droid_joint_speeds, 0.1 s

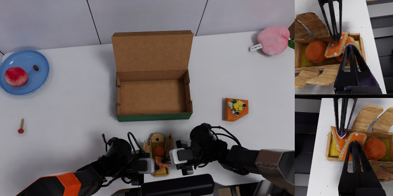R joints 50 95 -28 -27 32 -29, 141 -15 53, -3 82 -57, 100 5 1, 0. L joints -54 96 -24 -33 -32 31, 124 12 51, -8 -83 -56, -99 11 -2, 0. Camera 74 50 870, 34 -4 -94, -11 -99 0

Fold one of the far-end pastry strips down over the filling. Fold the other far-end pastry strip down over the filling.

[0.00, 0.05, 0.05, -0.12, 0.00, 0.00, 1.00, -0.01, 0.00, 0.01, -0.01, 0.01, -0.01, 1.00]
